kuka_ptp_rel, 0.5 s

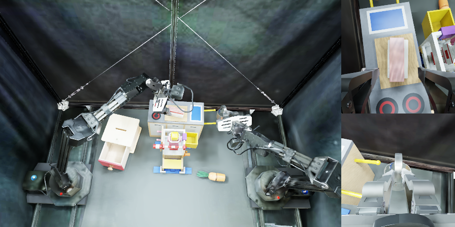R joints -41 -21 44 -50 36 -107, 307 -260 202, 73 15 -67, 20 -98 0, 11. L joints 41 29 -39 -23 81 51, 304 0 250, -10 -49 -87, -98 20 0, 59. Camera -214 14 1245, 44 -1 -90, 2 -100 2

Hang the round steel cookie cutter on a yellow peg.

R: PTP_REL {A1 1.07, A2 1.42, A3 -0.67, A4 -1.19, A5 0.33, A6 1.96}
R: GRIP(0.0)
L: PTP_REL {A1 0.00, A2 0.00, A3 0.05, A4 -0.08, A5 -0.02, A6 0.00}
L: GRIP(58.7)
